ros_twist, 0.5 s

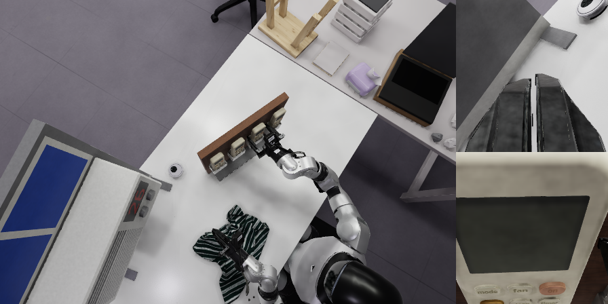R 406 -273 239, 87 -37 -32, -39 -92 1, 68. L 354 81 173, 96 -17 -23, -28 -68 -68, 0. Camera 352 8 1089, 12 -19 -97, -85 -53 0

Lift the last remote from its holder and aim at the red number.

right_twist: {linear: {x: -0.067, y: 0.002, z: 0.001}, angular: {x: -0.01, y: -0.05, z: 0.02}}
right_gripper: {position: 0.068}
left_twist: {linear: {x: 0.000, y: 0.000, z: 0.000}, angular: {x: 0.00, y: 0.00, z: 0.00}}
left_gripper: {position: 0.000}
